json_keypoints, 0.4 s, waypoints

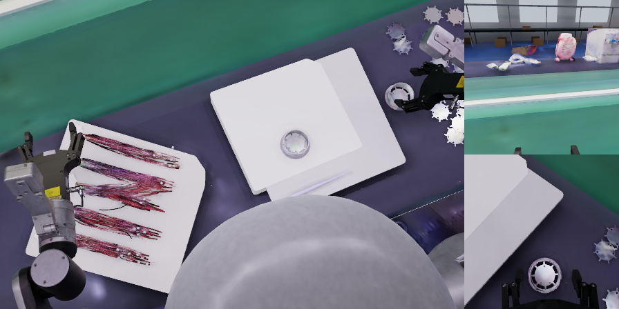R 337 -440 56, 47 39 -79, 63 -78 -1, 68. L 468 224 150, 95 -16 -25, -16 -99 1, 69. Camera 103 31 1065, 23 -9 -97, -37 -93 0
{"right": {"points": [280.4, -487.0, 150.8, 309.5, -405.9, 56.4, 364.9, -474.2, 55.8]}, "left": {"points": [353.2, 242.8, 180.4, 460.6, 179.6, 150.9, 475.0, 267.8, 149.7]}}

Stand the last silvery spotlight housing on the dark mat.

{"right": {"points": [276.5, -488.7, 188.0, 305.2, -407.3, 93.4, 361.6, -476.7, 93.0]}}
